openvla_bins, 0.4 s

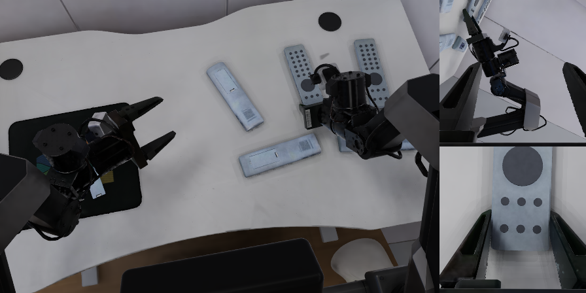R 217 -97 841, -17 -35 92, 96 -25 9, 49. L -105 -49 668, 78 -52 34, -20 -72 -67, 75. Camera 778, 0 -32 -95

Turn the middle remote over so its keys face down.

127 123 102 122 125 130 96 128 128 128 128 128 128 208
